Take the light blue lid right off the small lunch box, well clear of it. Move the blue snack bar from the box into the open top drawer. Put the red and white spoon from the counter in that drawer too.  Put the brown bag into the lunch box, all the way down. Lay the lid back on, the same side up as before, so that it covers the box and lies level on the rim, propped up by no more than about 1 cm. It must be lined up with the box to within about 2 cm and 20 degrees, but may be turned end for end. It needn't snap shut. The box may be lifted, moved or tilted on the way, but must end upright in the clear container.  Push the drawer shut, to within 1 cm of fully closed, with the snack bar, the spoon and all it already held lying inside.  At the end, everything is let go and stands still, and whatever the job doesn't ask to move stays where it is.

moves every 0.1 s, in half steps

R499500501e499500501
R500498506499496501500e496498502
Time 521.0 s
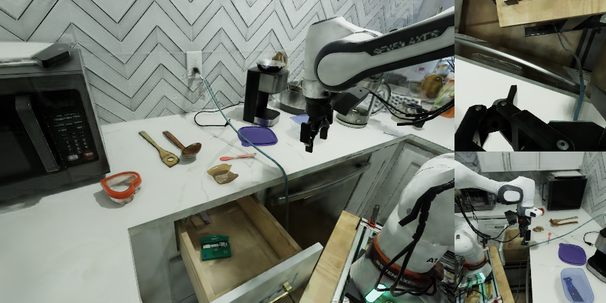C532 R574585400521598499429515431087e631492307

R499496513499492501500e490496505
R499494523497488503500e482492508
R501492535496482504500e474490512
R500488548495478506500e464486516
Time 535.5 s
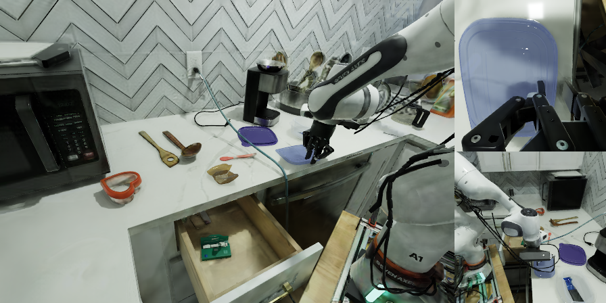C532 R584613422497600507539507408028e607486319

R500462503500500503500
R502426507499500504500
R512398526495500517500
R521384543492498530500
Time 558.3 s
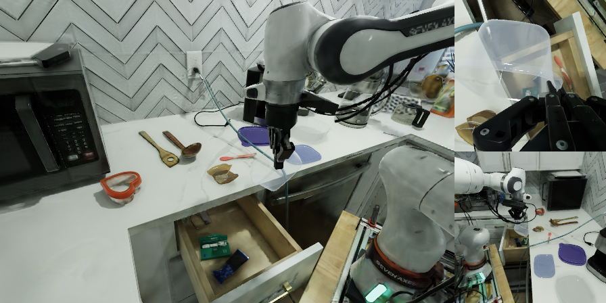C532 R537581369512599492510490401005e646497353

R524458599472498489495e418440411
R526458600468498493495e406444419
R525460602467496498495e395448431
R525460605466496505495e385452446
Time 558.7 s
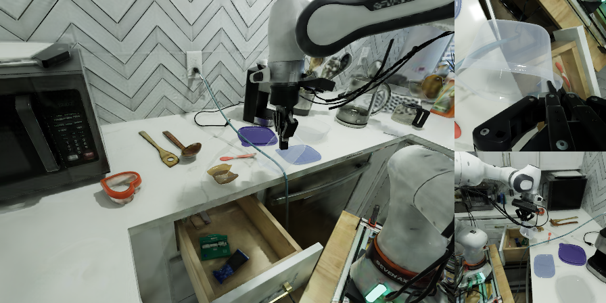C532 R544575384512597479509478403005e639491341

R523462606467494511495e377458461
R525464610467494516495e373464478
R525468613467494522495e371472498
R528472619469494529495e374478519
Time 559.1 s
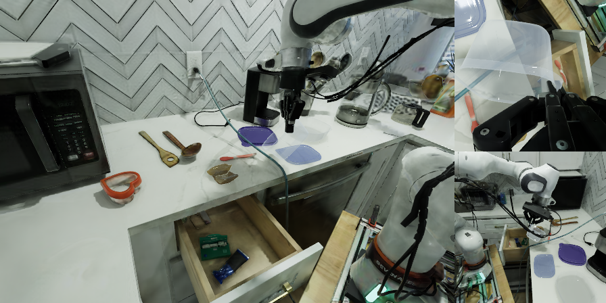C532 R551571401503594466512466407005e627487335

R530476623472492534495e379486537
R535478627477492538495e388492554
R540480629481492542495e398500570
R546484632487490548495e411506582
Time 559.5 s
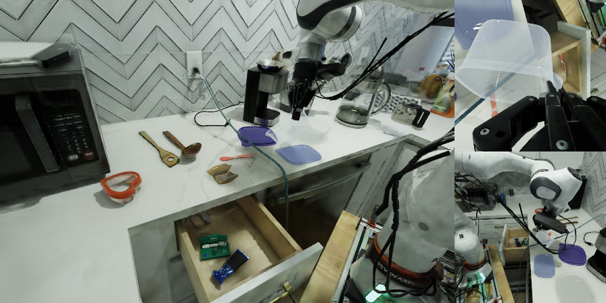C532 R560569419486590458519461410005e615485339

R552486631492490552495e426512592
R559490632496490553495e441518600
R566492631502492552495e457524606
R573494629507492552495e472528607
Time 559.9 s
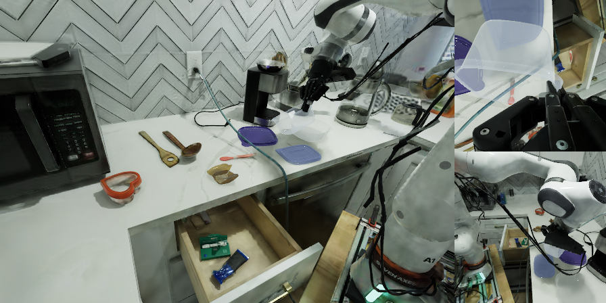C532 R572568437465584458529467410005e608487349

R578496623513492552495e487532606
R584496617516492551495e501534602
R584496607520494550495e513536597
R583496600523494547495e521538591
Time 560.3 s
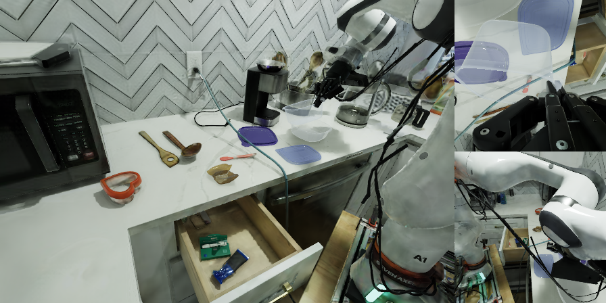C532 R588569451448578466534482408005e609490360

R581496590524494542495e528538583
R573496581524494540495e532536576
R565494571523494534495e531536568
R556494563523494531495e530534559
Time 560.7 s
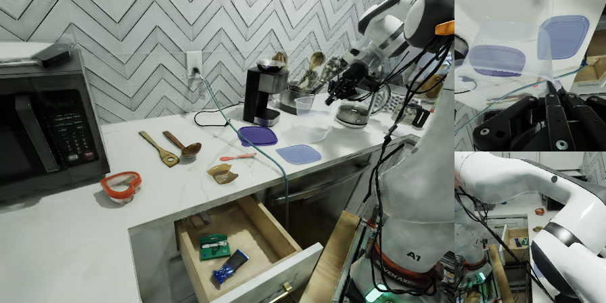C532 R603569461436572475535498406005e613493368

R544494553520494526495e527530551
R531494543517494523495e524526542
R515492535512494519495e518522537
R500492527508492515495e512518529
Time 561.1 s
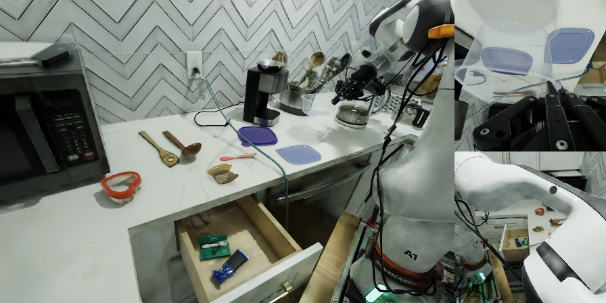C532 R610570465431570479534506406005e616495371

R491490522505492512495
R486490519506494511495
R487492518505494510495
R488492516505494510495
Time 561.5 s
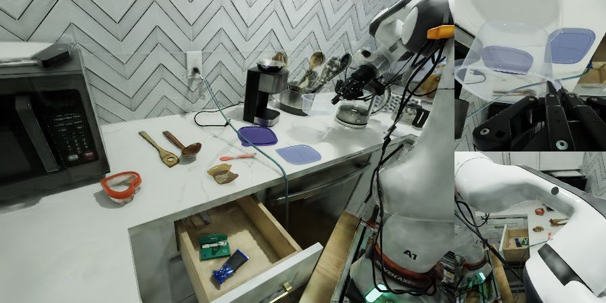C532 R609570465431569479535507407005e616496372

R491492516505496510495
R492494515503496508495
R496498510502498507495
R498500506
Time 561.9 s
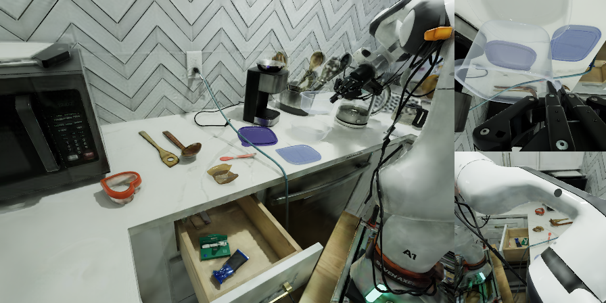C532 R608569467429567479537510407005e617497374

hold
hold
hold
R500496497
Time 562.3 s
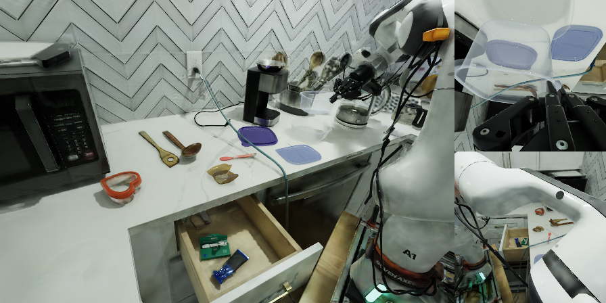C532 R608569468428566479537510408005e617498375

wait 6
R498528496
R498558496
R500568497
R499586501
R499594504
